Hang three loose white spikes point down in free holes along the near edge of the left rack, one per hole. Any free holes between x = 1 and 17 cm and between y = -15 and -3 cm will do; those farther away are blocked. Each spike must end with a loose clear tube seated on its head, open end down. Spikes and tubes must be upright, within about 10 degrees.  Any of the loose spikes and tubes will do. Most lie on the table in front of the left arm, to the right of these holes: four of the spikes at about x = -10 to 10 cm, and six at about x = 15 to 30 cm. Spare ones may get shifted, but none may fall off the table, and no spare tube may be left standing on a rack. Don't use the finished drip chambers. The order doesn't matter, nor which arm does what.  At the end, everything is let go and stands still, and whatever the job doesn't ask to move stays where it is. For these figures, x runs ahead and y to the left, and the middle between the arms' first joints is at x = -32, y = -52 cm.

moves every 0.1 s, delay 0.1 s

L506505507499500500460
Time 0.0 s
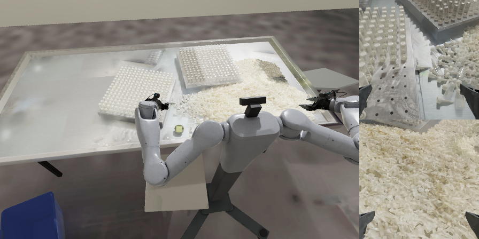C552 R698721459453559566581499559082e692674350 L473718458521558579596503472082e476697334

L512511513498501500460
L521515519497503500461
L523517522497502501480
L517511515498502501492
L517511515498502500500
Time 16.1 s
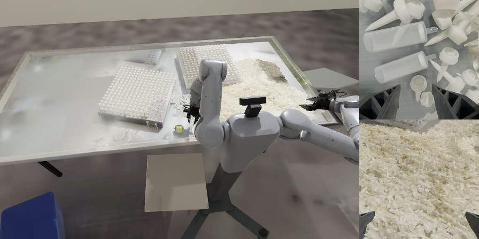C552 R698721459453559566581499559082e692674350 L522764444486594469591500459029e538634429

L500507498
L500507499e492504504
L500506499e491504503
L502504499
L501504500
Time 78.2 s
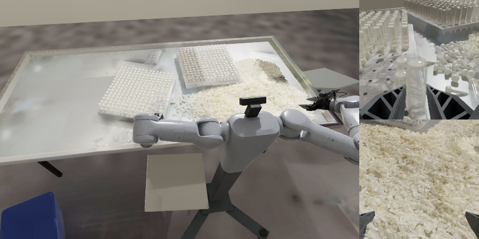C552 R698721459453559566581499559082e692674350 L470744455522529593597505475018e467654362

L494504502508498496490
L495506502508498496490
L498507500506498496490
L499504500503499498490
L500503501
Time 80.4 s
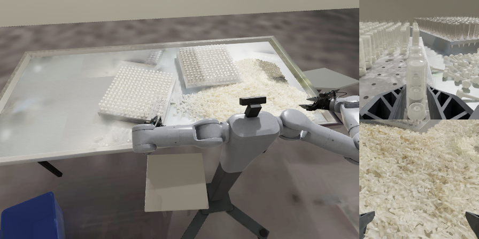C552 R698721459453559566581499559082e692674350 L467750455520515597598501480018e463669361

L501505500e500506496
L500503499e500505495
hold
hold
hold
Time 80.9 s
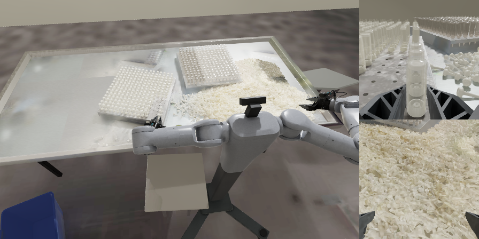C552 R698721459453559566581499559082e692674350 L467751455520514597598501480018e463671360

hold
L500501500500500500517
L500501500500500500517
L500499495500500500512
L499498491
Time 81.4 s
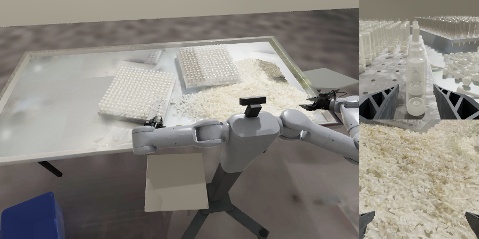C552 R698721459453559566581499559082e692674350 L467752455520515597598501480032e463671360

L497495486
L496494483
L499488481
L503483481
L509478483
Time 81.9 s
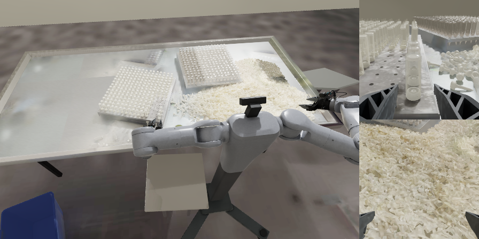C552 R698721459453559566581499559082e692674350 L467750448520516597598500480033e464667356

L513476486
L508484493
L502494498e504497491
L500498500e502501494
L500497500
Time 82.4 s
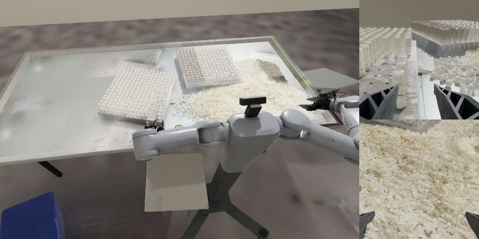C552 R698721459453559566581499559082e692674350 L471743442520515597598500480033e467661350

L500498500
hold
hold
hold
hold
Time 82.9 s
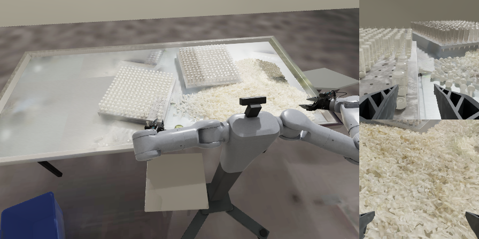C552 R698721459453559566581499559082e692674350 L471743442520515597598501480033e468661349

hold
hold
hold
hold
hold
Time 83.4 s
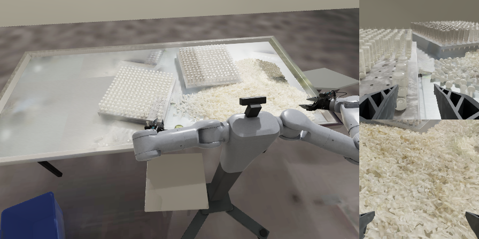C552 R698721459453559566581499559082e692674350 L470742442520515597598501480033e468661349

hold
hold
hold
hold
hold
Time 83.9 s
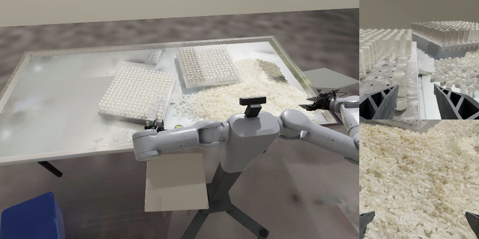C552 R698721459453559566581499559082e692674350 L470742442520515597598501480033e468661349

done
